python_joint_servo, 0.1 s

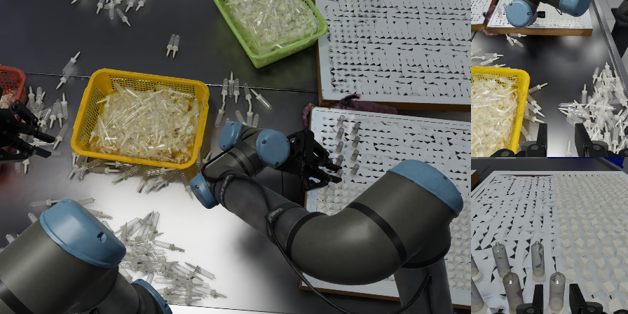R joints -46 -123 -97 -101 52 153, 516 -218 69, -3 -88 -48, -100 3 0, 27. L joints -38 -95 -90 -123 63 150, 420 422 319, 0 -72 -69, -100 0 1, 29. Camera -24 -5 1273, 43 3 -90, 8 -100 0
right.servo_j([-0.809, -2.145, -1.698, -1.758, 0.907, 2.676])
right.gripper.move(0.027)
left.servo_j([-0.671, -1.649, -1.563, -2.153, 1.106, 2.620])
left.gripper.move(0.029)

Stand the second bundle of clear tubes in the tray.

right.servo_j([-0.803, -2.139, -1.682, -1.783, 0.912, 2.682])
left.gripper.move(0.030)
